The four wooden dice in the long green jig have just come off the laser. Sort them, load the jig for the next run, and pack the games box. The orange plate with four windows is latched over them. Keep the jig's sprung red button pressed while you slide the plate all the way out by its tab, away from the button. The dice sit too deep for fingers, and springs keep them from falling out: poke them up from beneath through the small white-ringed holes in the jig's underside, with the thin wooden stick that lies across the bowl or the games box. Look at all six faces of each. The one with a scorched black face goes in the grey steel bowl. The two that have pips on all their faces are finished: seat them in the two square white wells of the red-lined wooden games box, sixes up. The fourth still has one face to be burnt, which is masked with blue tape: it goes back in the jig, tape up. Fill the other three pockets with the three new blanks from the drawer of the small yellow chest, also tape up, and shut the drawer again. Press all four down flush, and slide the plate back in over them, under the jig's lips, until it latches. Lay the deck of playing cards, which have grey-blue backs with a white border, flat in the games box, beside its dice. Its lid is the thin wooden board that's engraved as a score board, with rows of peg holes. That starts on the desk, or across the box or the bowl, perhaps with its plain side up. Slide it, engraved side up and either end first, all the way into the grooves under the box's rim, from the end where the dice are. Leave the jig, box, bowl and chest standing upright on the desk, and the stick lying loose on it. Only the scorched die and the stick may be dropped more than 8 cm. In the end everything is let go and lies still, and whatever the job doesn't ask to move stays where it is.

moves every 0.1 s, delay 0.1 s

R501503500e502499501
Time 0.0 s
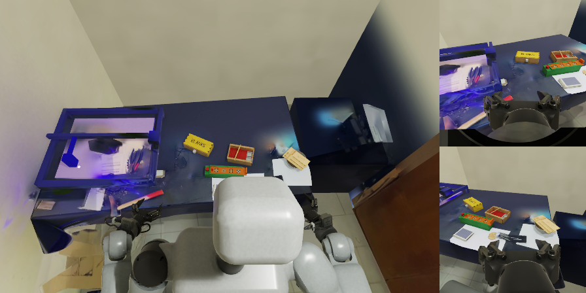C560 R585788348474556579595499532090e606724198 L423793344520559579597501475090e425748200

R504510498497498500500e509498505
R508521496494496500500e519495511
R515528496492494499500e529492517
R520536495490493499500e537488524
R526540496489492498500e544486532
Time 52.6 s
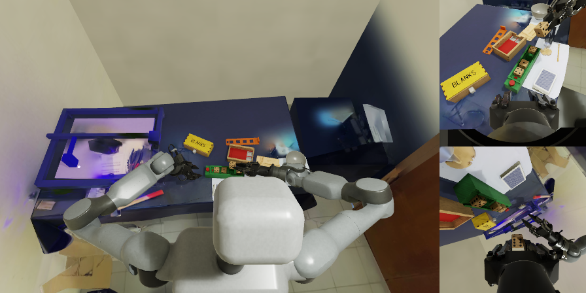C560 R516794389408524531461455419027e633714317 L474810388550582528545503411046e379732304

hold
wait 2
R507506509501497490490
R514512519501494480490
R520510534502492474490
R522511538503490470490
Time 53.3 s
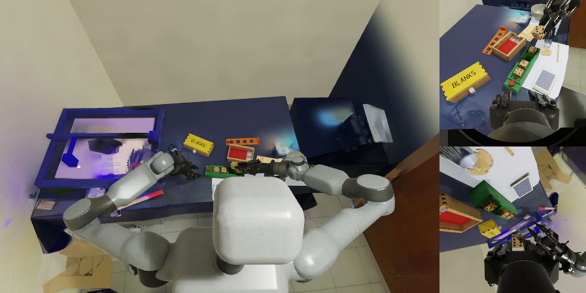C560 R520799393413542525458463417027e631709320 L474810388550582528545503411046e379732304

R523512541503489468490
R522512540503489468490
R521513539503489468490
R520514538502489468490
R520515538502488468490
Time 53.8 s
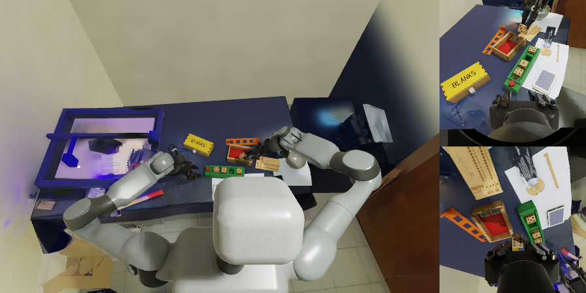C560 R533809411445582514461490409027e616696336 L474810388550582528545503411046e379732304

R520515538502488468490
R518519535501489470490
R516521533501489471490e427498533
R509525520501493482490e448507521
R502525509501496492490
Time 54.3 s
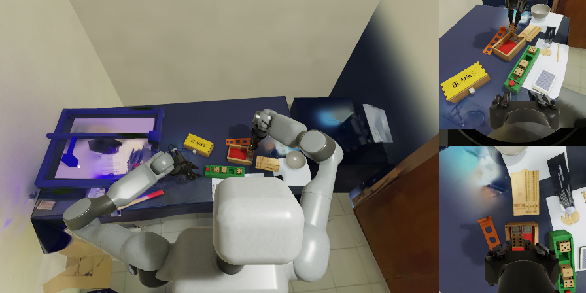C560 R543818428489599512478509403027e587691352 L474810388550582528545503411046e379732304

R504517501
R503507500
R501501501
R502500501
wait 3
R502508500
R503515499
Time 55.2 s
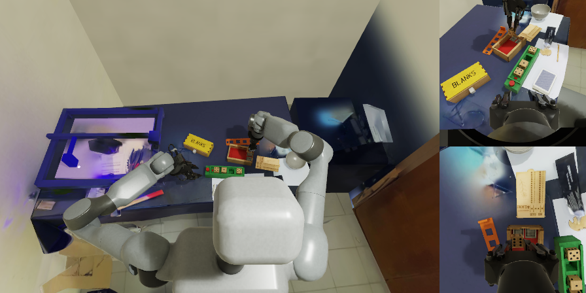C560 R543823429493599512480511403027e581694354 L474810388550582528545503411046e379732304

R503521497
R502521496
R502513496
R502506496
R502502497
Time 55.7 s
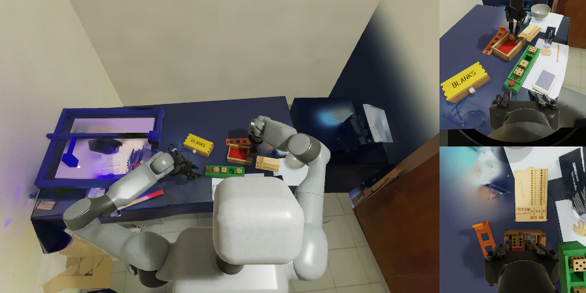C560 R544831428493599512480511403027e581698354 L474810388550582528545503411046e379732304

R503502496
R503502496
R503501496
R502502498
R501504500
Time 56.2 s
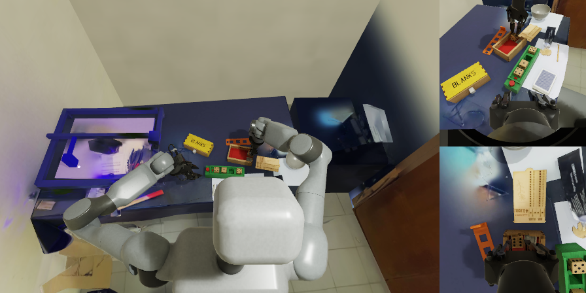C560 R545831427493599512480511403027e581699354 L474810388550582528545503411046e379732304

R500504502497500498490
R499504502495500496490
R497503504494500495490
R496503504494500495490
R497502505497500496490
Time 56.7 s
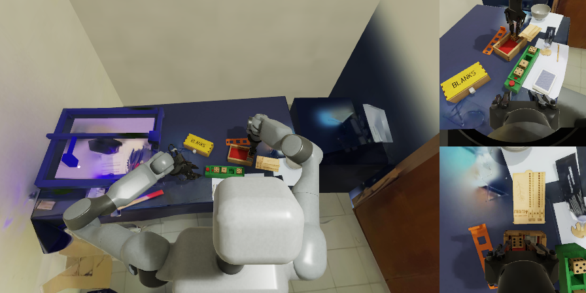C560 R545833427498600505480505402027e575702356 L474810388550582528545503411046e379732304

R498501503
Re503503499
Re505503499
R498501499
hold
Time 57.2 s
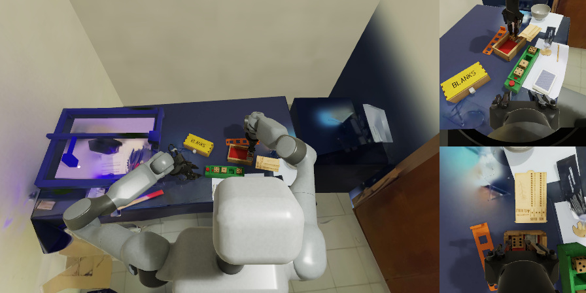C560 R545833428501600504481504402027e571705356 L474810388550582528545503411046e379732304

hold
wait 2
R500500499500500501514 L506502501501492499493
R500500500500500501506 L512503502502483498493
R500490500 L519507498503477498495
R500479500 L522507498504473497500
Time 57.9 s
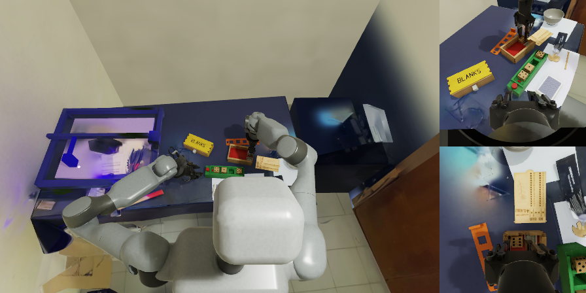C560 R545833428501600503481504402034e572704356 L476810390545580539561504421040e380731305

R492470496501499503540 L527509494503472495500
R484467490501499506540 L529508495503471495500e523536508
R466478475501497512531 L528507498503470495500e531537515
R453490465502495516511 L528507497503471495500
R447498456501494519500 L525512497502473495500
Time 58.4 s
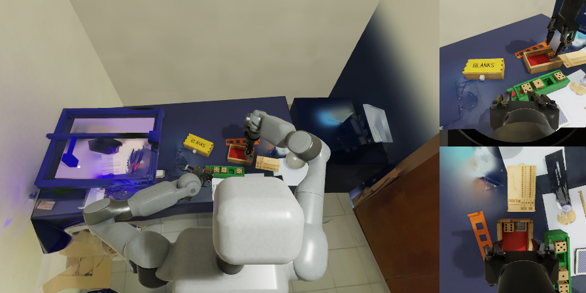C560 R535822421489599505484503401073e581694354 L487812392521573564593504465040e390746309

R447499456501494519500 L523513501502474496500
R450498457501495518500 L513519505501484498500
R449499456500495518500e519504492 L508522507500493499500
R466515469500496513500e506511499 L497516506500497501500
R485530482500498506500 L501507500
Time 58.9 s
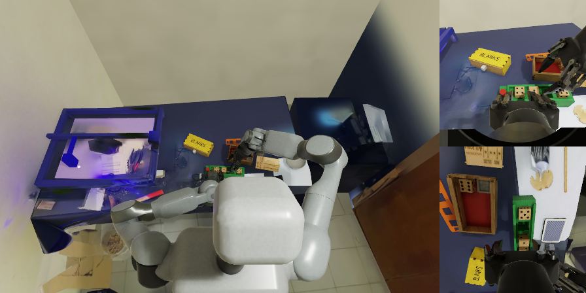C560 R509822401457590504493501400073e593695350 L495819395504570571600500494040e406761313

R498536491 L500503498
R499532495 L500502499e501504495
R500519499500500499460 L500502499
R500508499500500499460 L501502499
R500501500500500500460
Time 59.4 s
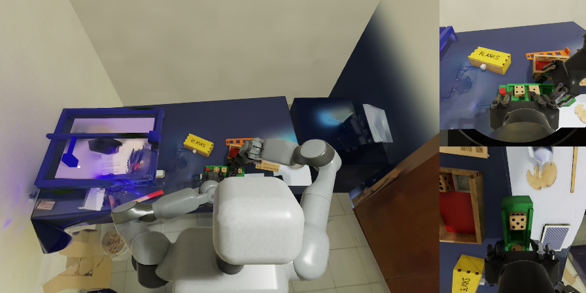C560 R507834397455589503494500400059e591703351 L495820395504571571600500494040e407762312

R500500500500500500460
R500500500500500500460
R500500500500500500460
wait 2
R501502500
R500503500
R500503500
R500502500
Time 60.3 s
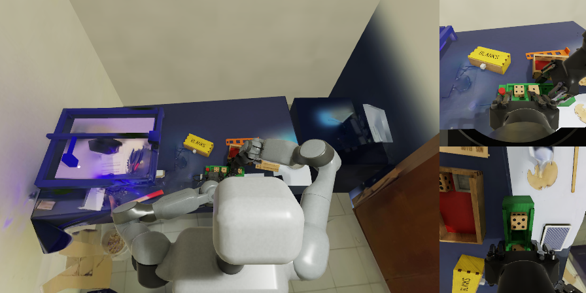C560 R507834398454589503494500400054e591703351 L495820395504571571600500494040e407763312

R501502499
R501502499
R501502499
R500502499
R500502499
R501502499
R501502499
R501502499
R501502499
R501502499
R500502499
R500502499 L500507505500499500500
R501502499 L500514510500498500500
R501502499 L499517511
R501502499 L499517509
R500502499 L499510504500499500461
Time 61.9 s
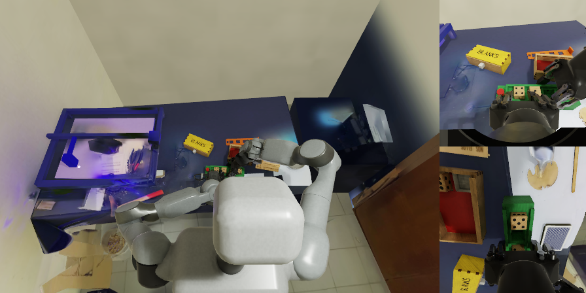C560 R507834398454589503494500400054e591703351 L495825398503570571600500496040e409764313

R500502499 L499504501500500500461
R501502499 L500501499500500500472
R501502499 L500501499500500500473
R501502499 L500501499500500500473
R501502499 L500500499500500500473
R501502499
R501502499
R500502499 L499490499
R501502499 L499479499
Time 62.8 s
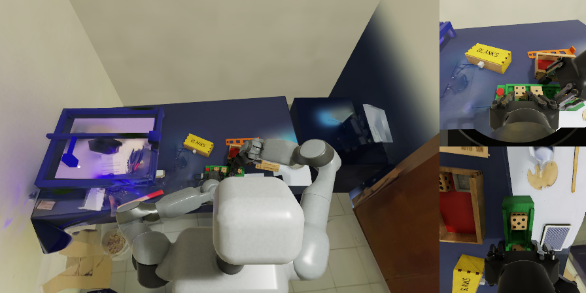C560 R506834397454589503494500400054e591703351 L495826399503570571600500496028e409764312

R502502501 L507468500500504493490e490497494
R502502502 L515465500499507486490e482494489
R502502502500500499521 L506479499499503491490
R503502502500500499521 L501491500
R503502501500500499518
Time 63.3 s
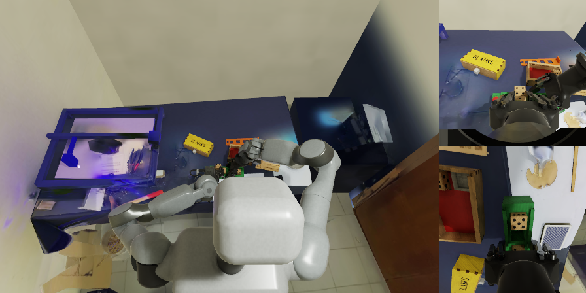C560 R506834397454589503494500400061e591703351 L498815399515570570599488491028e405762310

R501502499500500500506
hold
hold
hold
R501489500
R501477500
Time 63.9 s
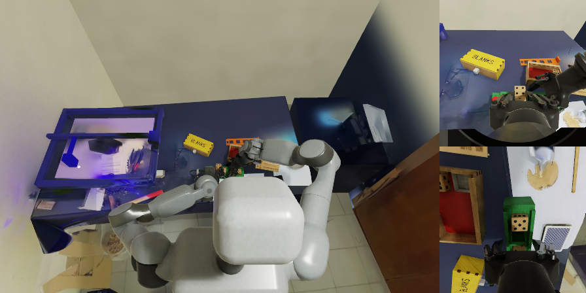C560 R507834397455589503494500400073e592702351 L498815399515570570599488491028e404762309

R506460502498502502500 L512494498499506486490
R510450503495503504500 L524489496498512473490
R529449505488509510500 L520487497498512470490
R544451505482514515500 L523488496497513469490
R558457508480517516500e535497478 L523490496497513469490
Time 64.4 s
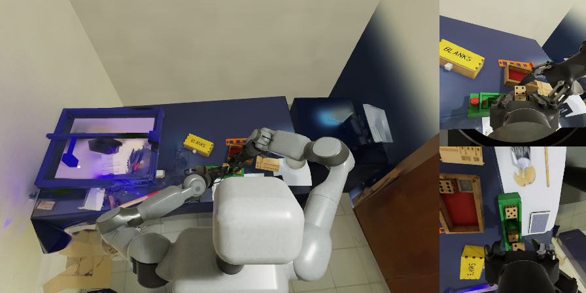C560 R513815395446584493488484402073e600695347 L509809396551558563584452475028e397759303

R557457508480517516500e528500481 L519491499497512470490e501510485
R555461507480516515471 L521492498497512471490e512517490
R553463506481515514471 L521493499497512470490
R544472504484513512478 L518495500497510474490
R536477504487511510494 L514499502497508478490
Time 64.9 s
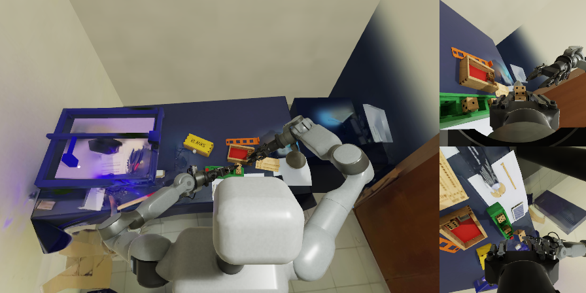C560 R537793397423561482475445421048e613696339 L523801394588518544537416460028e399763299

R520489502493506505500 L507502501498505489490
R509498503 L501506503
R500500500 L498501503
hold
hold
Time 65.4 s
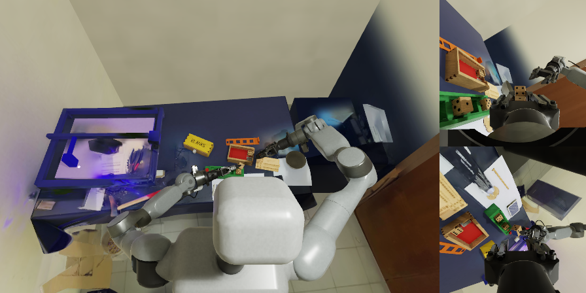C560 R544789398418555483473436428045e617698336 L526801394592506539522411460028e405767302

hold
R497499499496506498500 L499500501508503501490
R495499498492512496500 L498500502516507501490
R494495495488519495500 L497500504523510502490
R493494494485524494500 L496502505526511503490
R491492492484526494500 L496502506527511504490
R490491492484527494500e514471475 L496503506528511504490
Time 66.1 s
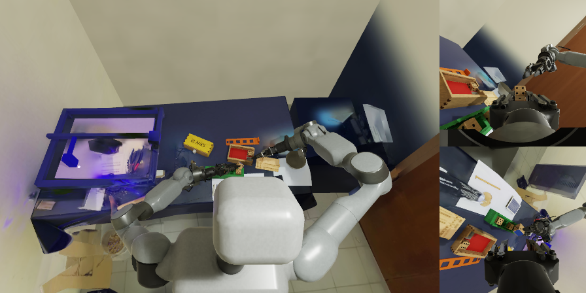C560 R541790397422562497446429455045e624692329 L525800394597498524517433428028e408765309

R488491492484527493500e505465483 L497501506524510503490e517498517
R489496491483526491500 L497502505519508502490e516500514
R484498491484524493500 L498500505509503501490
R483503493485524493500 L498500504
R482510496490514495500e482480513
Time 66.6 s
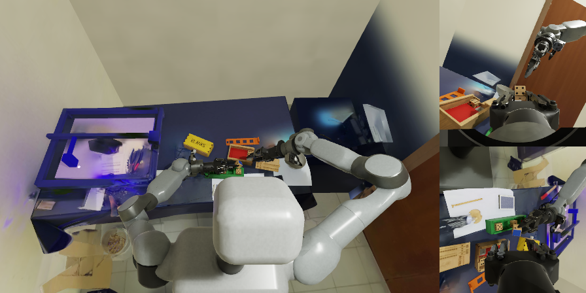C560 R536789395434574514427433510045e626680322 L524801396599498511509459409028e413763317

R480513497496505498500e481491519
R490511500
R496506497
hold
hold
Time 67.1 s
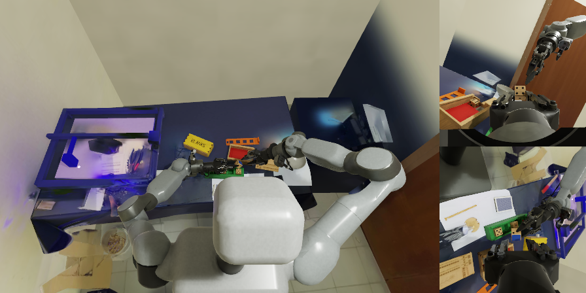C560 R530793394438577515426436521045e621676327 L524801396599498511509459409027e413763317

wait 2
R496506501499499500500
R491512501
R487516502
R486516502499499500500
R487515502
R488513503
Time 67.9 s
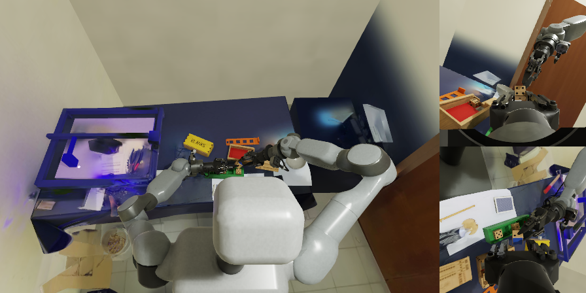C560 R526800395438577513425437521045e617678331 L524801396599498511509459409027e413763317

R492507501500499500460
R496502500500500500460
R499499501501500500466
R500500501500500500473
R500499501500500500473
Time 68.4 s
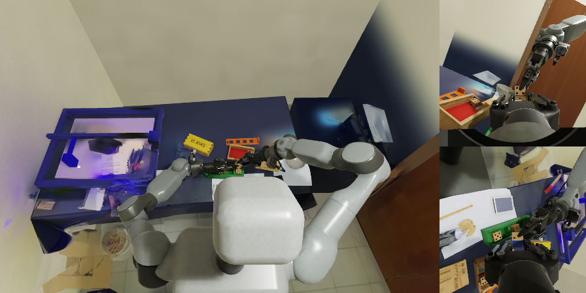C560 R524802395438577513425437520027e615680334 L524801396599499511509459409027e413763317

R500499501500500500473
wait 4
L500500500500500499518
L500500500500500499518
L500500500500500500517
L500500500500500500506
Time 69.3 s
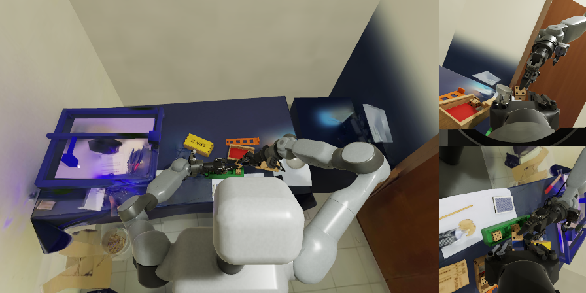C560 R524802395438577513425437521027e615680334 L524801396599498511509459409042e413763317

hold
hold
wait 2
L488501499
L475501498
R506493498501500499490 L456502497500497505500
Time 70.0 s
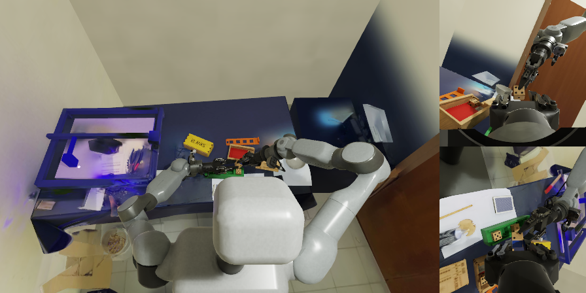C560 R524802395438577513425437520027e614679334 L521801395599498510508459409045e410762315

R513485497501500497490 L446500495500494509500
R506495500503498486490 L442497490500490516500
R494509503506497476490 L446495485499487520500e440468453
R479516499507494471490 L460490483500490517500e455472459
R477519498506493469490 L473490485500493512500
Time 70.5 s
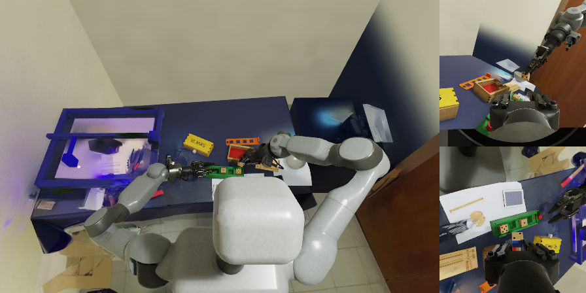C560 R526802397458589519412455516027e606672336 L493802392593523527534462414045e388752300

R476520499506492468490 L489494491500497506500
R475521499507492468490 L497497495
R476526499506493470490 L503499497
R476529498505493472490e426533526
R483520498503495484490e468533517 Le500501500
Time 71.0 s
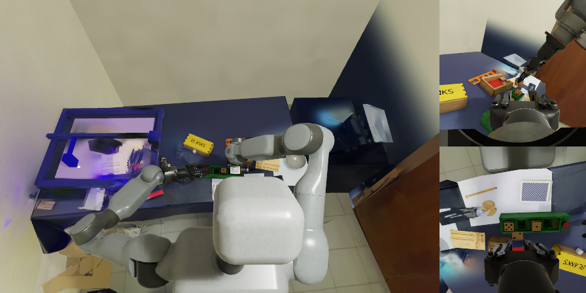C560 R519812399508595531400507506027e570668349 L488800389590530531541465416045e382746293

R486511494500498497490e499523509 Le500501500
R499512499500500499490
R500511500e509520505 Le500501500
R500508498e512520505 Le500501500
R499512498500500499490
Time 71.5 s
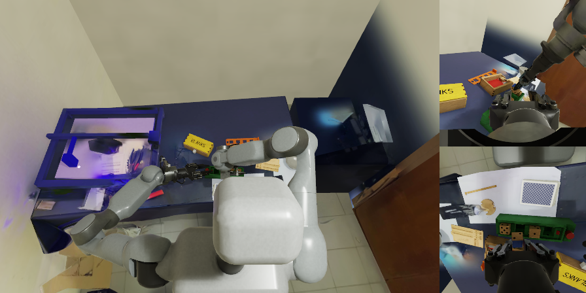C560 R516818398516593534401516502027e564679354 L488800389590530531541465416045e382746293

R500511499
R499508498e502511502
R501502500e505507501
R500502499
hold
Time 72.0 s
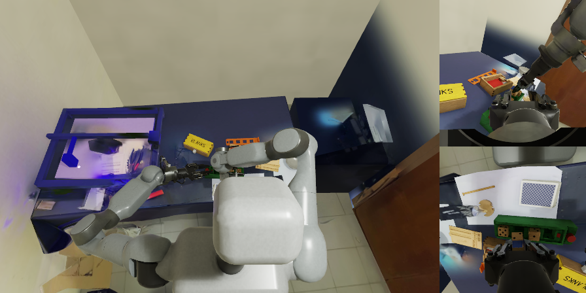C560 R515820398517592534402517502027e566685355 L488800388590530531541465416045e382746293

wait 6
R501503498
R500506496500501500490
R500509495e511520502
R500510494e514524503
R498508496
R497504500
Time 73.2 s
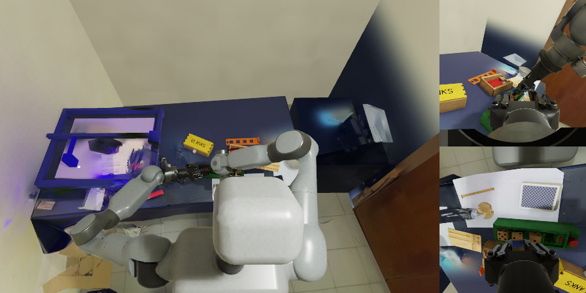C560 R515823396518592534402518503027e569691356 L488800389590530531541465416045e382746293

R496501503e507514501
R496501503e509518501
R496503501
R497502502
R498504501
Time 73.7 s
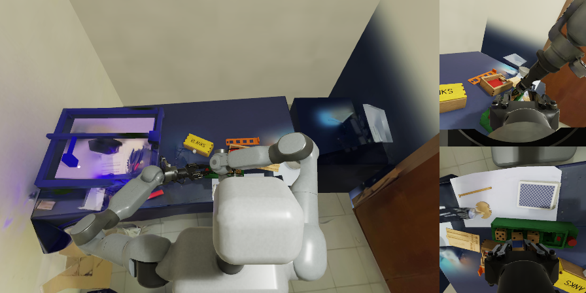C560 R514824398518592534402518503028e571696356 L488800389590530531541465416045e382746293

R498506500e507517500
R499507497503501502490e515519498
R500508494504501506490
R500500500500500500490
R500500500500500500490
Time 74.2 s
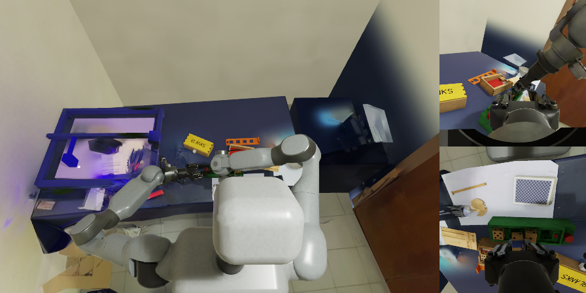C560 R513824399515591538401514504028e574699356 L488800389590530531541465416045e382746293

R496499503
R498501499
hold
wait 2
R502499497499500499490
R503497494
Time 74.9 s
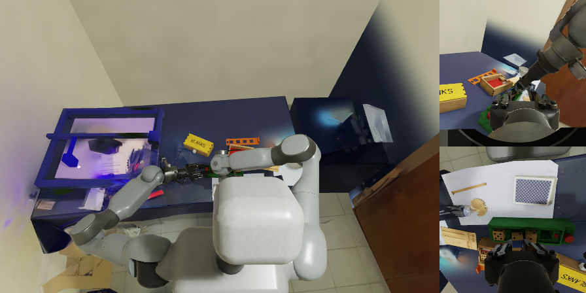C560 R513824400515591538401514504028e574699356 L488800389590530531541465416045e382746293

R504495493498500499490
R504494493497500499490e509504498
R504493495e510506498
R502495494498501499490
R502497495
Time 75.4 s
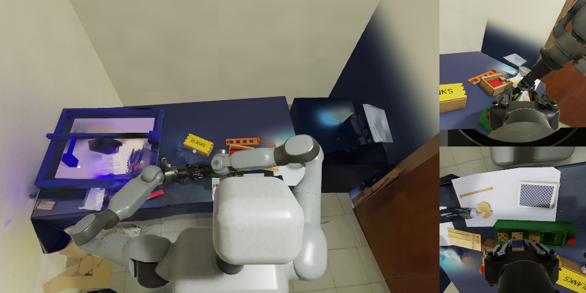C560 R515821396517592535401517504028e577699355 L488800389590530531541465416045e382746293

R499498499
R499498500
hold
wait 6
R499503502500499500490
R498506504500498500490
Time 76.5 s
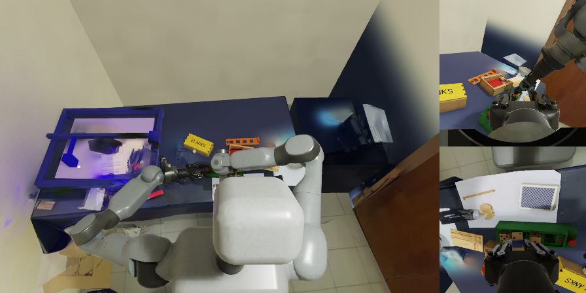C560 R515821396518592534402517504028e577699355 L488800389590530531541465416045e382746293

R498508504500498500490
R499509503500498500490
R499506503e503511500
R499504503e504512499
R498503503
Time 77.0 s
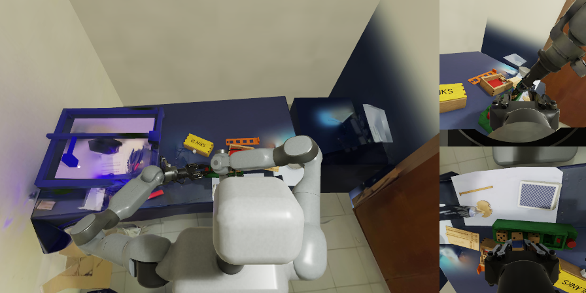C560 R514823398517592535402517501027e576701355 L488800389590530531541465416045e382746293

R498503504
R498502504
R496502503
R497503501
R499505500e503509499
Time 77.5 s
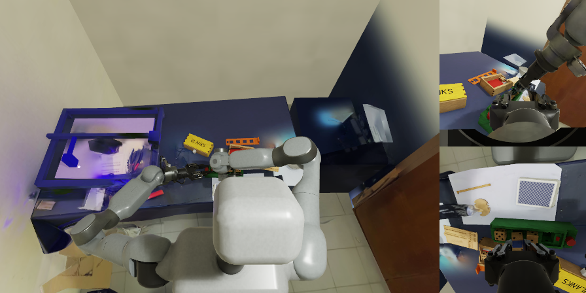C560 R513824399517592535402517501027e577704355 L488800389590530531541465416045e382746293

R500506498502499503490e511511497
R502507496504500505490
R504507493505500506490
R504508493505500505490
R505508492505500505490
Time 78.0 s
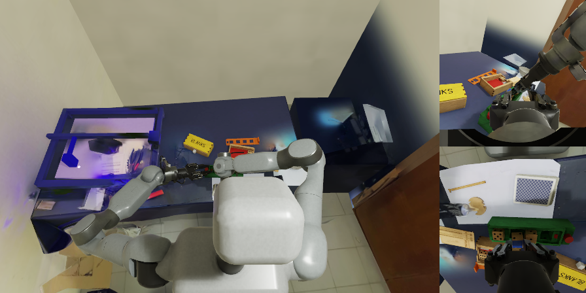C560 R512824400510590542401510502027e581706354 L488800389590530531541465416045e382746293

R505508492505500505490
R505508492502500503490
R505508493
R504507493
R504507493
